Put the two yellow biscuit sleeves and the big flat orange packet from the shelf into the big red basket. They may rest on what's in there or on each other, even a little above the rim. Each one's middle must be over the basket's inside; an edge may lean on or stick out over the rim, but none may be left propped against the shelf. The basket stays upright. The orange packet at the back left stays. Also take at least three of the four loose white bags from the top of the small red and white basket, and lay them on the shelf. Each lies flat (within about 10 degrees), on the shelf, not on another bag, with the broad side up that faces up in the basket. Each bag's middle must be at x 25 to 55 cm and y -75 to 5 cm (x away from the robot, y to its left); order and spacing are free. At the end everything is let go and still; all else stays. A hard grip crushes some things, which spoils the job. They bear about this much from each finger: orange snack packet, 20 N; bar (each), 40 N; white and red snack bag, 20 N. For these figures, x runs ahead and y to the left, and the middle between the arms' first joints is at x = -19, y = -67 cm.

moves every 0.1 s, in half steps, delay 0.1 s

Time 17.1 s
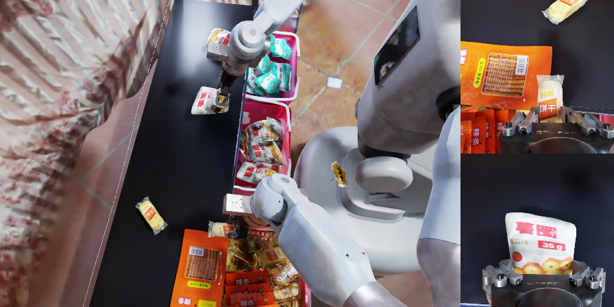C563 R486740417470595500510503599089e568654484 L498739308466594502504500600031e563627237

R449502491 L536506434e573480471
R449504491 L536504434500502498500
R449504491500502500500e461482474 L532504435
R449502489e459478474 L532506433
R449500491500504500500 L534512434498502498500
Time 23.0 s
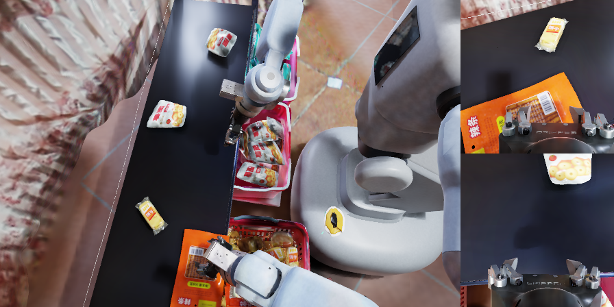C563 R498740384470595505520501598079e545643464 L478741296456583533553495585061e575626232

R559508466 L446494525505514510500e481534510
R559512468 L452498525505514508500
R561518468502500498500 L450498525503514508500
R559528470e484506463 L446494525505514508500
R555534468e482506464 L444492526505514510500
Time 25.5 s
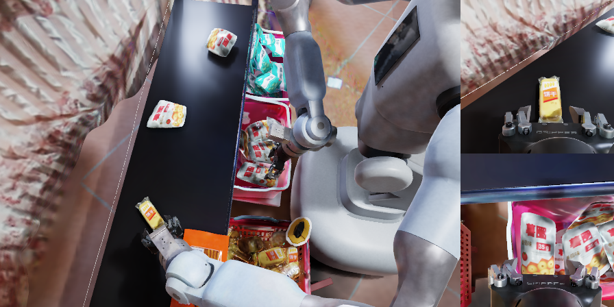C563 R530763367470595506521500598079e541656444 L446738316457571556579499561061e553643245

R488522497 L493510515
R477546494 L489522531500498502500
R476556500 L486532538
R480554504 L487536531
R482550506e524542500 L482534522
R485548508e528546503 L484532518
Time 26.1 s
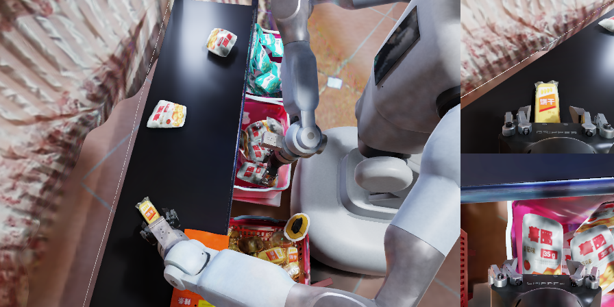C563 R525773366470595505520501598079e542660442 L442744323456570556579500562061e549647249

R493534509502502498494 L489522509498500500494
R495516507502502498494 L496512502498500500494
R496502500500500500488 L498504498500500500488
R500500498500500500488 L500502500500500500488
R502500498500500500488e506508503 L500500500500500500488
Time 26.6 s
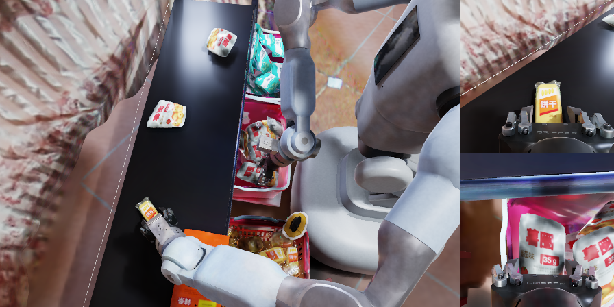C563 R523779367470595506521500598070e546665442 L440747325456571556579500562051e547650253

R502500500500500500491e506508503 L500500500500500500488
R502502502500500498494 L502500502500500500488
R502502502500500498495 L502500502500500500488
R504482502 L502500502500500500488
R506462501 L500502498500500500488
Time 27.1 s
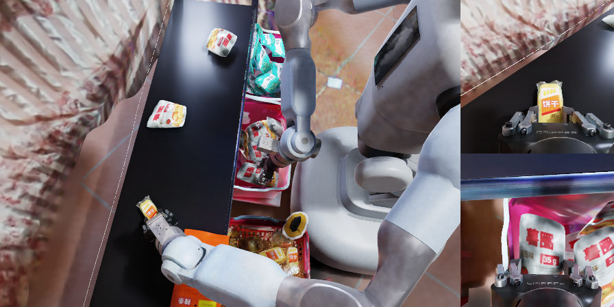C563 R524778367471595506521500598063e546666443 L440747325456571556579500562034e547650252

R506440495500500502506 L502478496500500500488
R509430493 L502456496500500500494
R509426491e496480520 L498436496500500500494
R503426494e494478521 L498430500502500502494
R497454494 L498456502502500502504e515496486
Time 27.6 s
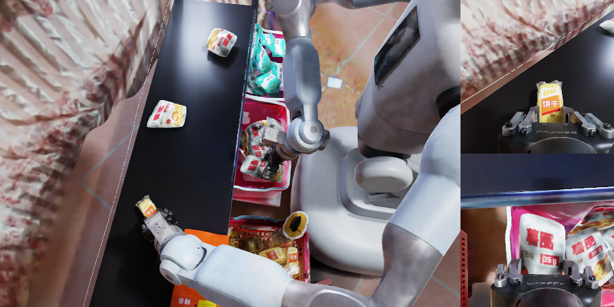C563 R526764367471595508521499598063e544661445 L441740324457571555579500562033e548647250

R498482496 L498482502e508506497
L503498506
L501500506
hold
hold
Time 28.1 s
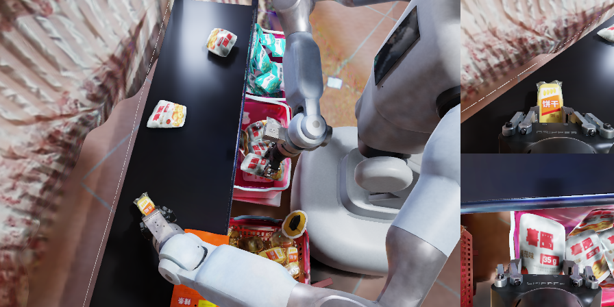C563 R526760366471595507521499598063e543659446 L441736324457571556579500562033e551646248

hold
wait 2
L525502493500494500500
L551502487500486500500
L573506487500486498500
Re489484495 L576504495500486498500
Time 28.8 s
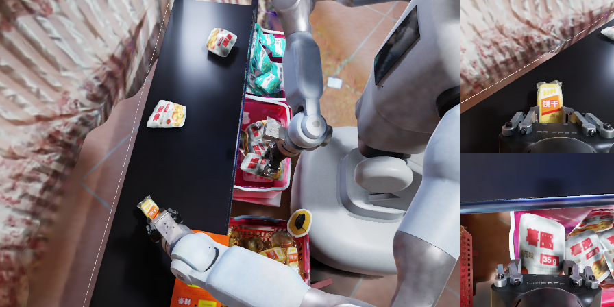C563 R526760366470595507521499598063e543659447 L446736321452571552574500567033e555644244

R500472498e484468500 L576502495502486500500
R498444498 L578504494502486500500
R494432499498496500500 L575504491502486498500
R489434507 L576502495502486498500e550484477
R481438514e482438518 L575504491500484500500e548482479
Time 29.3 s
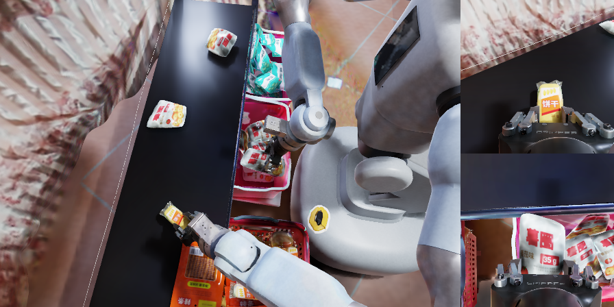C563 R525750367471595507520499598063e540652448 L463737317445571545563500577033e567639237

R479442516e482430518 L578504494502484500500
R468460525500498502500 L578504492502486498500
R465480530500496500500 L576506493502486498500
R463492534 L575506491500484498500
R459494534e501458526 L579506490500484498500
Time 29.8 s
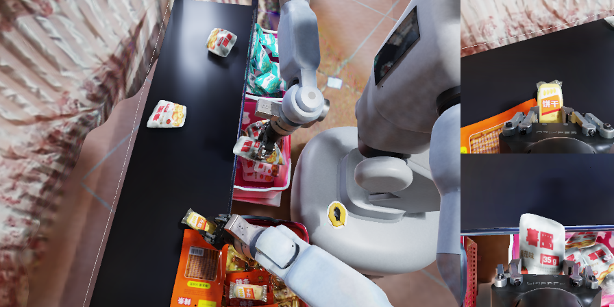C563 R519740372471595505517500598063e539641454 L480738313439570535551501586033e576633232

R459498536500498500500e500458522 L578504492502484498500
R458500538 L577506490502484498500
R462502540 L575506491502486498500
R461502536 L577506488502484498500
R459502536500498500500 L575506489500482498500
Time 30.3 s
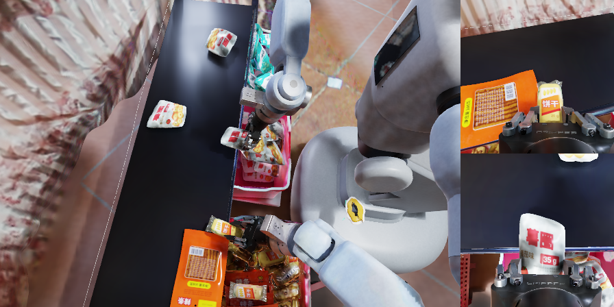C563 R509740381470595505516500599063e541635461 L497739310434570526537500593033e581627231

R459502536 L577506490500482498500
R460500538 L573506491502486498500
R460500538 L571510489502488498500
R460502538500500500500 L545534491500490498500
R459502536500498500500 L526558499502494498500
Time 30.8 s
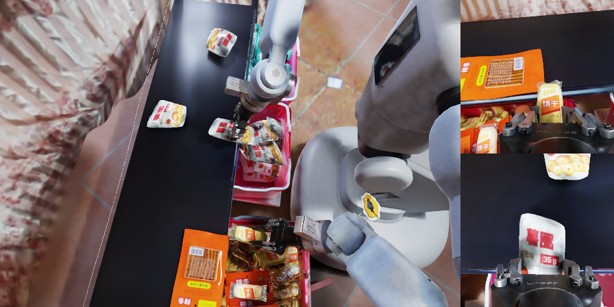C563 R500740389470595504514500599063e543632466 L513741306431570517523500597033e582627230

R458502538 L510570499500494500500
R457504536502498500500e514506517 L507574493498492498500e507570511
R463512534e511512513 L506572497500494498500e513568513
R471518527 L505570491500494500500
R482512518 L505544491
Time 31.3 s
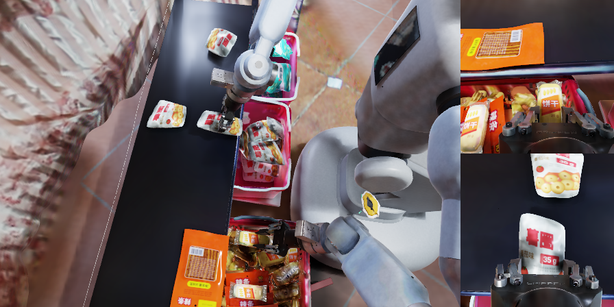C563 R490741397470595504511499599063e546632470 L516758307431571513518499598033e582642233

R487514513 L500538496
R491518509 L494538499
R493520511 L496540498500498500500
R495514507 L498526496
R498514502 L498522500
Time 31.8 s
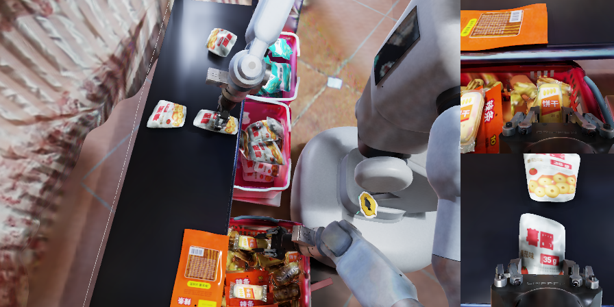C563 R487745400470595504512499599063e546633470 L515767306430571512517500599033e582650236

R500514498 L498520500
R502514498 L498518500
R500510498 L498514498
R500510498 L498512500
R500508498 L498512500
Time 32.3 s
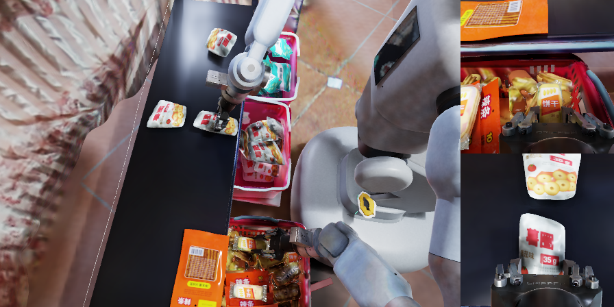C563 R487747400470595504512499599063e546635470 L515772306430571512517500599033e582653237

R500508498 L498510500
R498508498e504510502 L496510500
R500508498e504510502 L496508500
R500504498498500500521 L498502498500500500522
R498500502498500500521 L498500498500500500522
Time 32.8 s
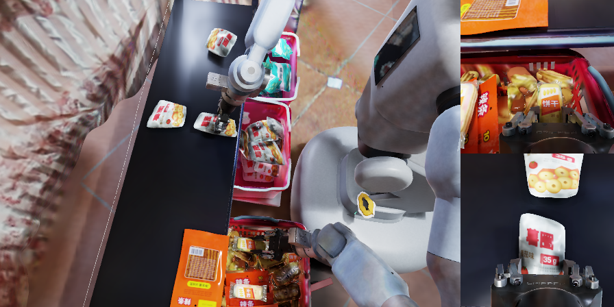C563 R487749400470595504511499599066e546637469 L514774306431571512517500599035e582655238

R500500502500500500516 L498498498500500500516
R500500498500500500505
hold
hold
hold
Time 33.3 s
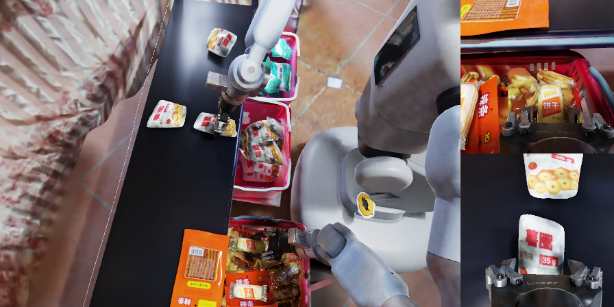C563 R487749400470595504511500599084e547636470 L514774306430571512517500599053e582654237

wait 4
R512466499 L520480498
R522432498 L540458494
R525428493498498500513 L540446496500500498516
R529444491498498500513e516488523 L528442499500500496516
R547472489500496498510e516502521 L497438494499500490512
R561488484498494496500 L477438486498500484500
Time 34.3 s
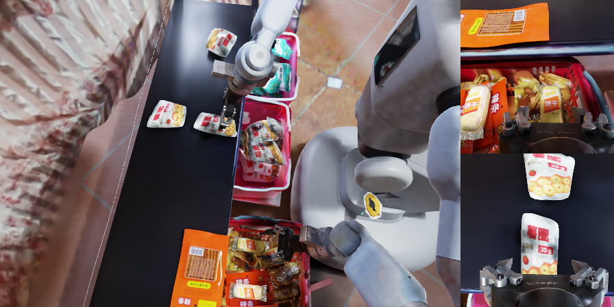C563 R493736399470595504511499599095e549631474 L521764304433573511516500599067e583645234

R547498489498494496500 L467448493501500492500
R544500494500496496500 L463452494499500492500
R554502493500496496500 L462454484498500484500
R551504491500496496500 L450450485499500492500
R553512491500494496500 L450454483497500490500
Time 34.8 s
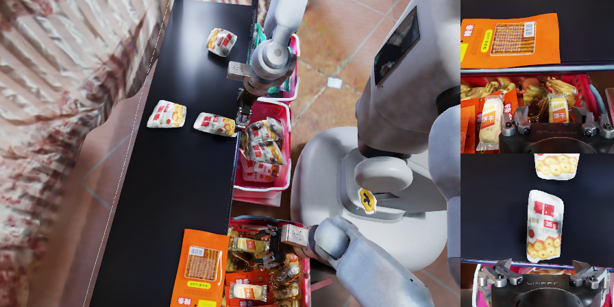C563 R505736397473596502507500600097e551632476 L514752300443582510516499599069e582631231

R559518488500494496500 L454458480498500484500
R567532489499494494500 L435452476497500488500
R563540490500494496500 L437462474497500486500
R556550493500496496500 L439474474496498484500
R553554491500496496500 L435476468496498484500
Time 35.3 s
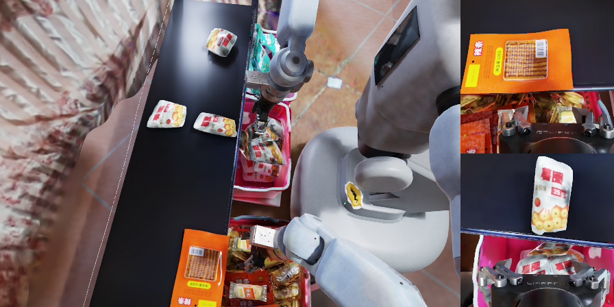C563 R518742394476597500503501600097e552636477 L504744295458590508516499599069e582626230

R547558491500496496500 L435484472496498484500
R547558489500496496500 L435486470497498486500
R528536495 L456492482499498492500
R524532496500496496500 L460492480497498494500
R520534496 L466498483497498488500
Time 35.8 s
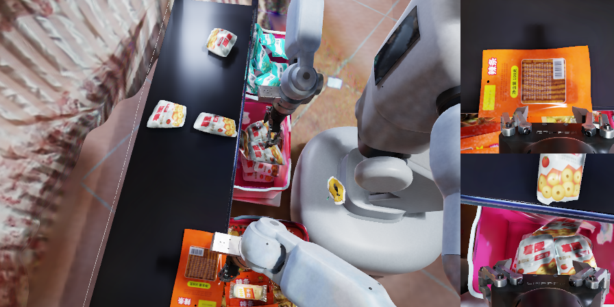C563 R528754392478598499500501600097e553643475 L493741289470595505516499599069e577631232

R526538499 L458494482499498490500
R518524498500498498500 L470496485
R510520499e510520501 L474496482496500496500
R506520499e510522501 L479498488497500494500
R508520501 L477494490497500494500
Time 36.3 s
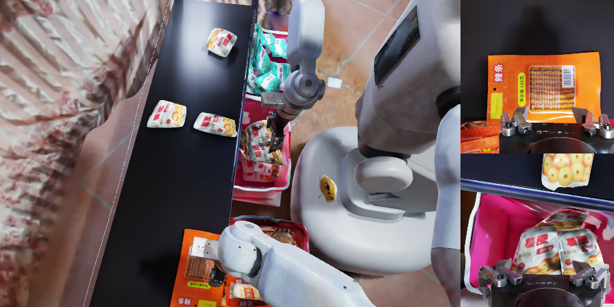C563 R532761391480598498498501600097e554647474 L487741286478597504515499599069e570629234

R504516502 L479494486
R504514500 L481496490498500498500
R504512500 L487498491
R504512500 L487498493498500496500
R502512500 L487500493e473476513
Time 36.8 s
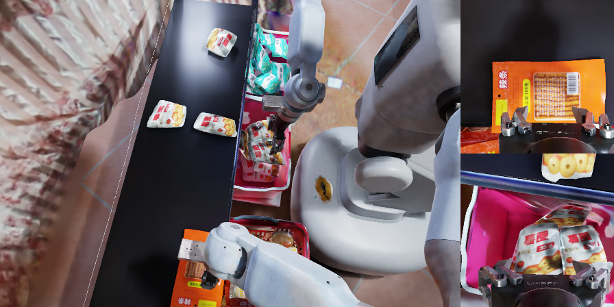C563 R533764391480598498498501600097e555650473 L484740284481598503515499599069e563623236

R504512500 L485498493498500498500
R502506500 L491498493
L496498496
L498500498
hold
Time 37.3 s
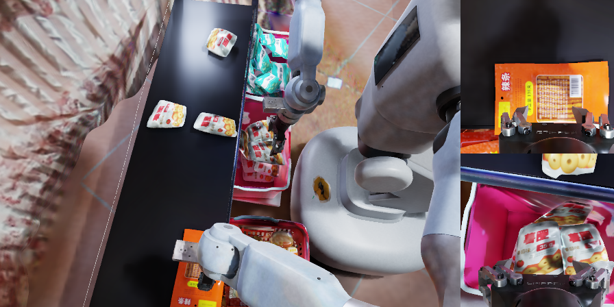C563 R533766391480598498498501600097e555651473 L483740283483598503515500599069e559620238

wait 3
R493524495500498500500 L476504504
R487548489 L455508510
R488558497 L441508510
R488556503 L440508506
R488552505 L440508504500498500500
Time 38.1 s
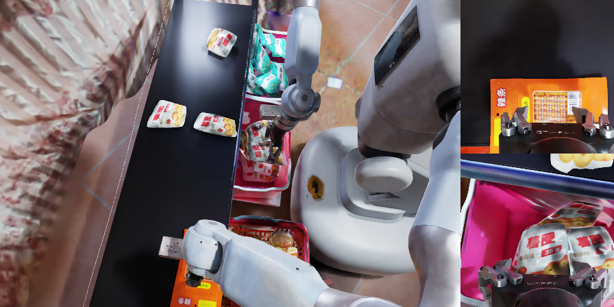C563 R531774389480598498497502600097e554655469 L474742286483598503515499599069e551620242

R490552503e513534489 L440510504
R494534503500498500494e514526495 L440512502
R500516502500500498494 L442514502498496500500
R498502500500500500488 L460522500
R498502500500500500488 L476530498e465496534
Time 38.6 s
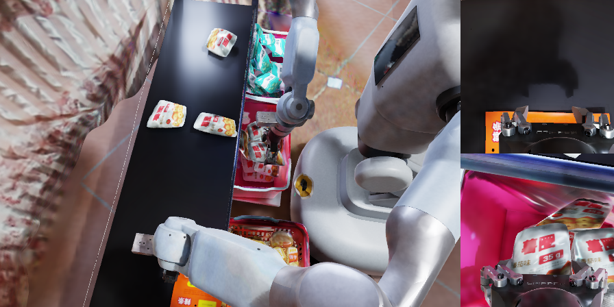C563 R529783389480598498497502600092e556660467 L460744289483598503514499599069e539619252

R500502500500500500490 L489534495e471492529
R500500500500500500493 L493528493
R500500502500500500495 L499514492
R500502502500500500495 L508508495
R500482502500500500495 L518502494e498476502
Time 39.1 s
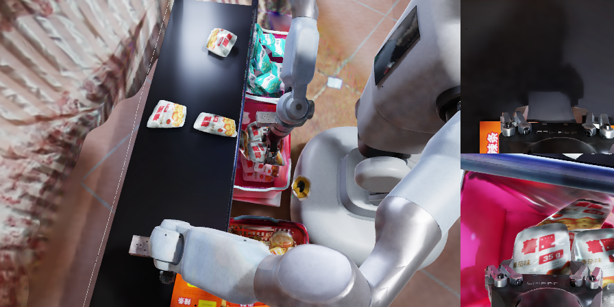C563 R529783389480598498497502600085e556660467 L458750289483599503513499599069e535619257

R500462502500500500506 L529502493e502470498
R500440498 L537498492
R500430496 L540498496
R500426496e511480525 L542500494
R500426496e513484525 L542502494
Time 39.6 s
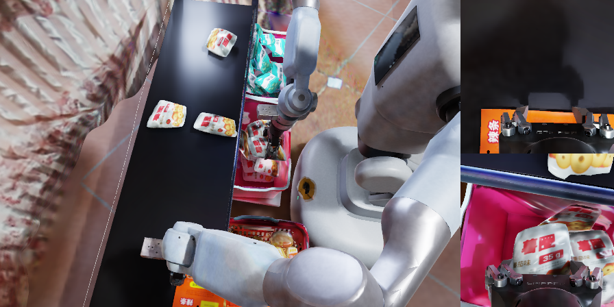C563 R529771390480598499497501600085e555656470 L465750287483598503513500599069e537615255

R501454494 L526502497e502480500
R501482494 L506482499e497470506
L496464500
L492470501
L498474500
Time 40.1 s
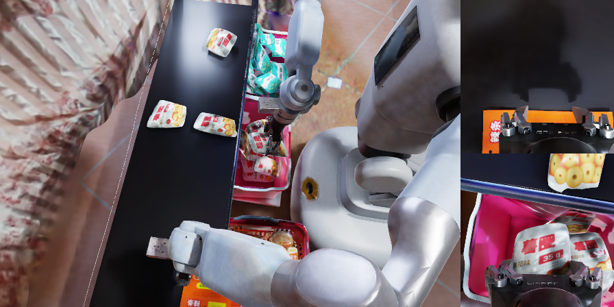C563 R529764389480598498497502600085e557654473 L467747287483599503513500599070e538610253

L504476500e502472504
L502474500e499466506
L500478500
L502482500
L502486502
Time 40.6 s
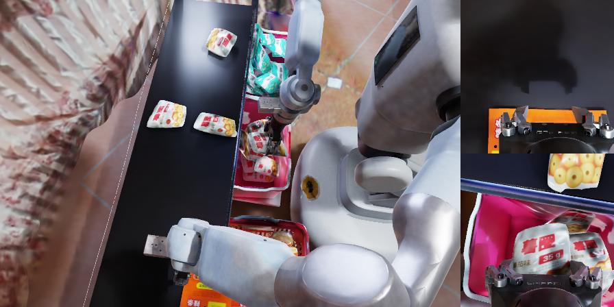C563 R530764389480598498497502600085e557654473 L468741287483599503513500599070e539605254

L504490500e495474511
L504490500e492470517
L502486498
L500488498
L500494500
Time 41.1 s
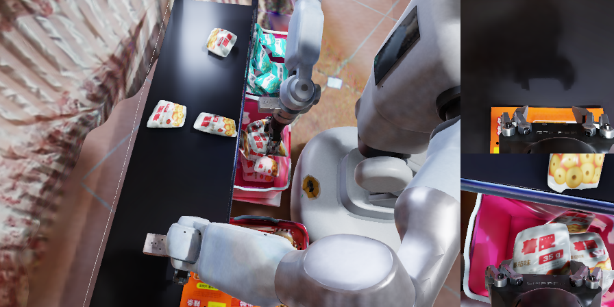C563 R529764389480598498497502600085e557654473 L468738287483599503513500599070e538601255

Le497488508
Le495490509
hold
hold
hold
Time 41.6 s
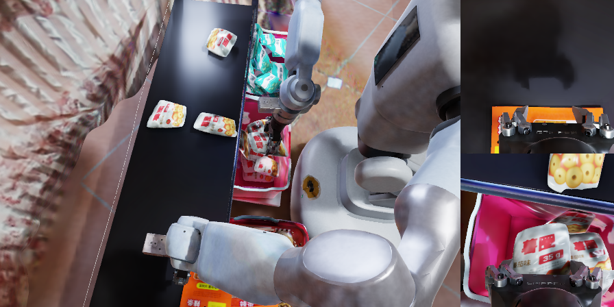C563 R529764389480598498497502600085e557653474 L468738287483599503513500599070e538599256

hold
R498470500 L512500497493510509494
R498440500 L523498492488518517494
R495454494 L528502499493514511488
R497454494 L526502499493514511488
R500440498 L522498494488518517488e515486492
R491442495 L530504495491514511488e512486495
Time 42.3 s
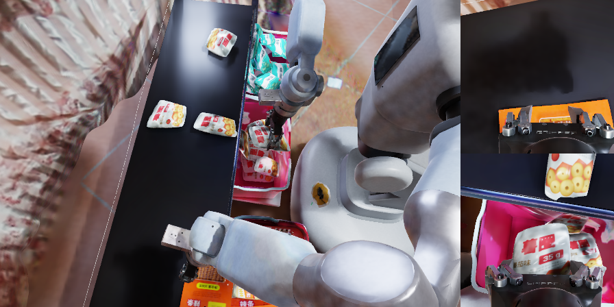C563 R530753390480598498497501600085e556649475 L471737285470595497525511596055e543598252

R489444491 L532502495489516511488
R487438493 L525498491486520517488
R483450492 L530504497491516511490
R477458488e477462490 L532504497491516513494
R473456487e470454485 L527498491486522519500
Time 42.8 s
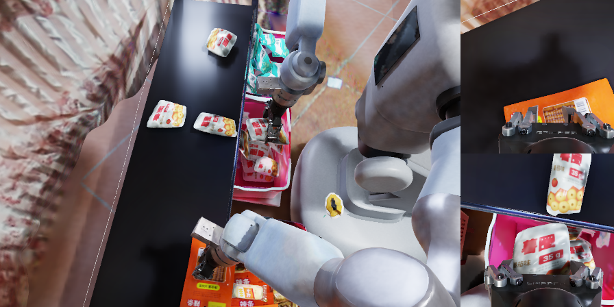C563 R527739388480598498497502600085e554642476 L476737284457590493537525590037e546597250

R452460479 L545504491484524518500
R448478479 L543502492484524520500e522518478
R446492479 L541504492484524520500e522524478
R444496479500502500500e471484467 L545508491486524519500
R446500477e470484465 L543508492484524520500
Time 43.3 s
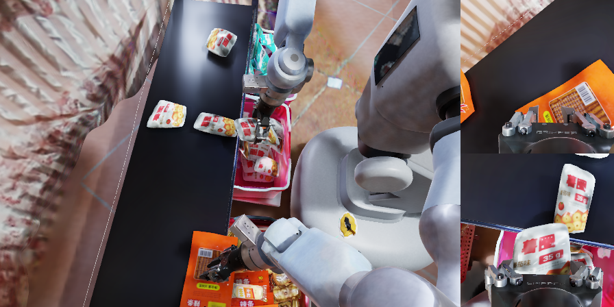C563 R517733383480598497497502600085e548636471 L483735281437577492548546575036e551600245

R442500480 L545510488484524518500
R446502479 L541510490484524518500e514536483
R444500477 L541510486484522520500e520542478
R444502477500504502500 L539512486484522520500
R446504477 L535512487482524520500
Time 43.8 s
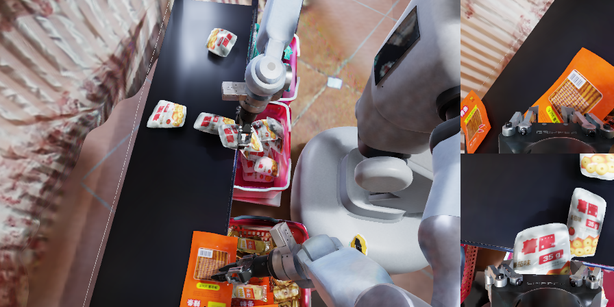C563 R503733378480598498497502600085e542634463 L490735280421562498551566555036e553607242

R447508477 L533512485482524520500e509544489
R447510477 L531514487482524518500e519546484
R448516479 L528514481482522520500
R450520479 L529512485482524522500
R452524481e492534463 L537520484482524520500e513552493
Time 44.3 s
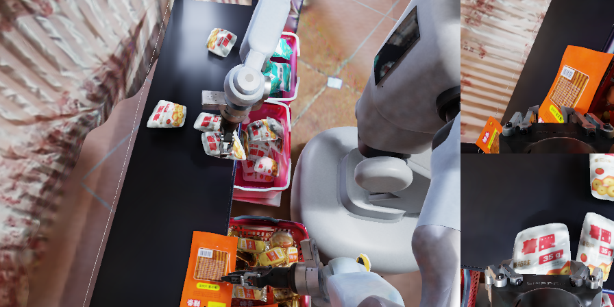C563 R491735372480598498498502600085e538636455 L497735278411545509545583533036e554618241

R452526481e494538462 L539524484482524520500e523556490
R460534482 L534528477480522520500
R464534485 L526530483482522520500
R479524494 L516522494489516511500e514538497
R488524497 L514524495489514509500e527532489
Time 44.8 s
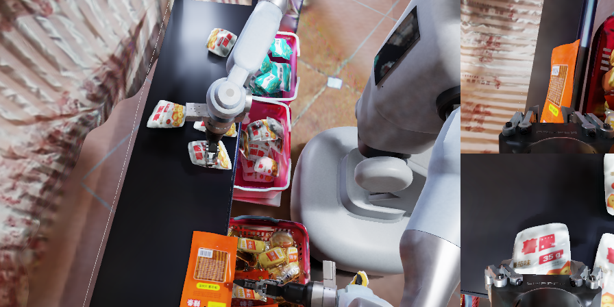C563 R481741367480598498498502600085e536642447 L504739277407530523533594512036e554631242

R487526495 L509516487487514515500
R491528495 L511520493487514513500
R494518499 L508516497493510507500e520522494
R498516498e503518492 L508512499495510507500e529518489
R498516498e503518494 L505508489493508509500
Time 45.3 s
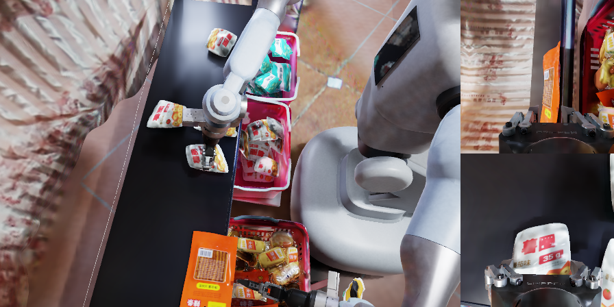C563 R479746367480598498499502600085e536644444 L506743276408523531525597502036e557639241

R502516496 L507512491493508507500
R500512496 L506512497493508507500
R500512498 L506510499493508507500e523516494
R500514500 L506510497495508507500e525516491
R500512500 L503508492495504507500
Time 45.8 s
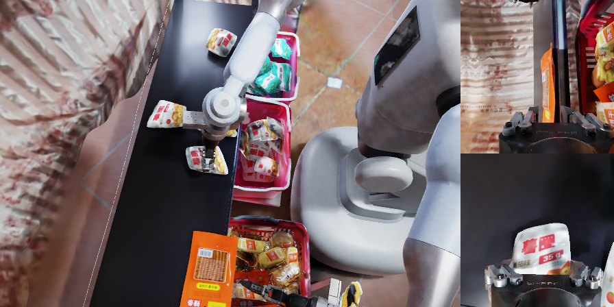C563 R479749367480598498499502600085e536646443 L507745276409519536518598496036e561643241

R502508498500500500519 L503506494
R502504496500500500519 L502504500
R500504498500500500514
R500504498
hold
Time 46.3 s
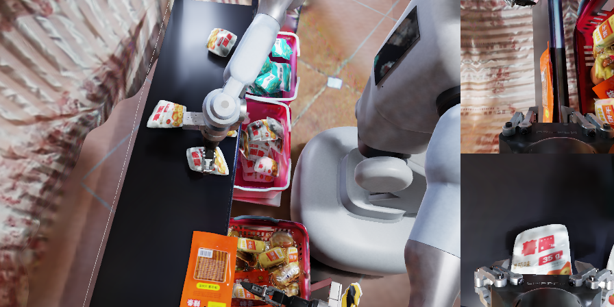C563 R479750367480598498499502600103e537647443 L507745275409517537516599494036e562644240

hold
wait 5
L484502506
L469506513
L456504518e512500495
L456504518e517500492
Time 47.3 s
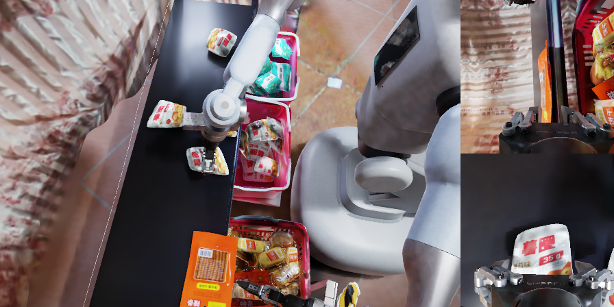C563 R479750367480598498499502600103e537647443 L504747277409518537517598493036e561645241

R504482500 L461502508500498500494
R508464501 L467504509500500500494
R510448499 L477500508500500500488
R510446499 L485500508502500500488e514502495
R512446497 L494498503502500500488e519502492
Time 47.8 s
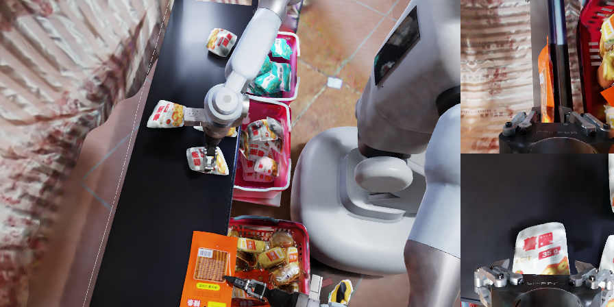C563 R480743367480598498499501600103e536644445 L495748280409518537517598493026e563646241

R514444499 L500498496500500500488
R518440498 L502500496500500500489
R520436496 L502500498500500500491
R522438494 L502480500500500500494
R520442496 L502460500e532464477
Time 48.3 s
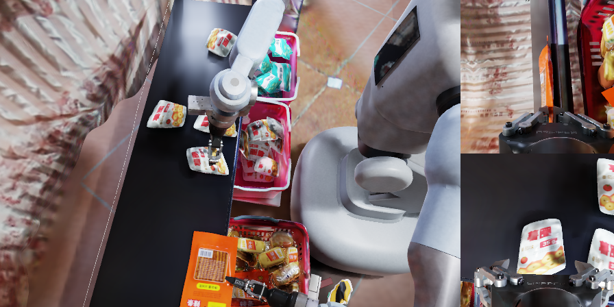C563 R485730366480598498499501600103e536638449 L495748280409518537517598493009e566645239

R520446496 L504438500e543448468
R518448496 L506428497
R510468497 L504454502
R502488500 L496480504
R500498504 L497494506
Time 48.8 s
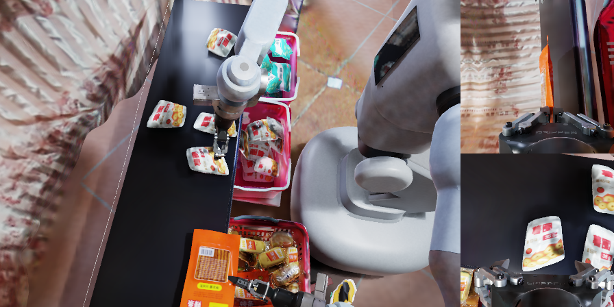C563 R488719365480598498498502600103e536633451 L496736279409518537517598493007e572635234

R500498504 L498496504
hold
hold
hold
L526500497499500494500
L552500497499498490500
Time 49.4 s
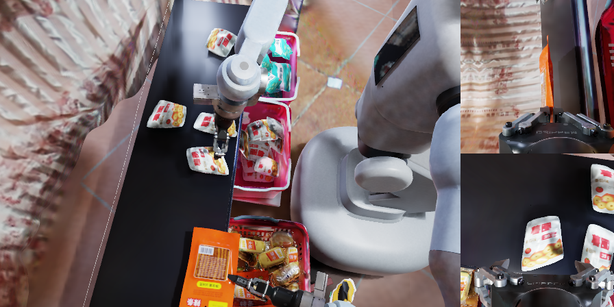C563 R489719366480598498499502600103e536633451 L497736280409518537517598494007e573634234

L570504495499496486500
L574506499498496484500
L576504499498496484500
L576504499500498484500
L574508499500498482500
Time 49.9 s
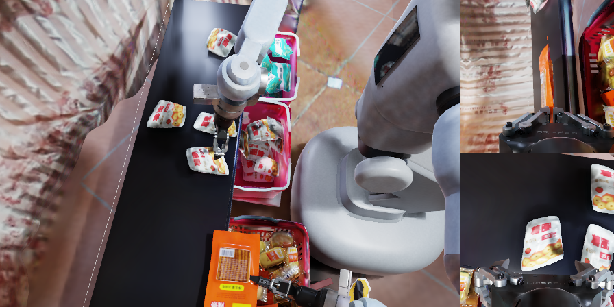C563 R489719366480598498499502600103e536633451 L513736279410529534528596493007e578627231

L574510497498496482500
L570522499498496480500
L566536499498496478500
L546550499498494478500
L530564501498494476500
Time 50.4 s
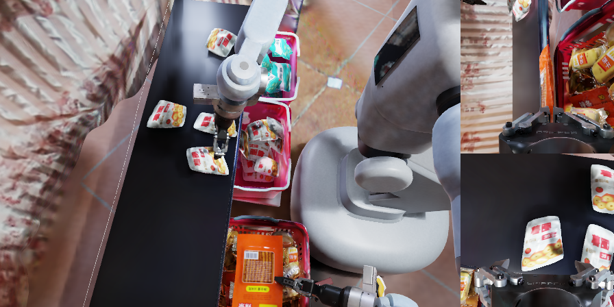C563 R489719366480598498499502600103e536633451 L529741278415544531543590492007e582623230

L517566506498496478500
L510562503498496480500
L504550500499496488500e496526502
L500538500e498532504
L506530497500500498539
